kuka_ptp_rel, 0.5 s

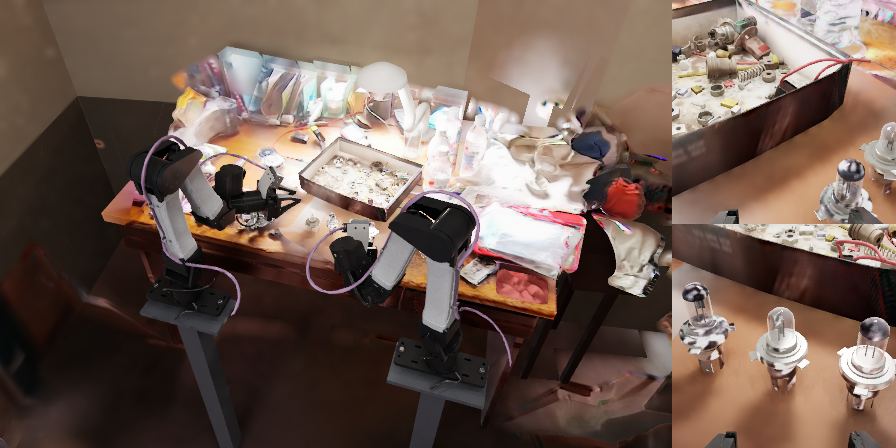R joints 71 95 20 50 51 20, 230 -47 99, 92 28 -26, 29 -96 0, 31. L joints -10 88 15 60 39 8, 314 148 130, 64 -75 -18, -76 -65 1, 31. Camera -674 -285 1038, 69 22 -68, 30 -95 0

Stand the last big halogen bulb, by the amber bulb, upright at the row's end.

R: PTP_REL {A1 3.55, A2 -1.85, A3 0.00, A4 -3.82, A5 3.05, A6 2.63}
R: GRIP(31.1)
L: GRIP(32.0)
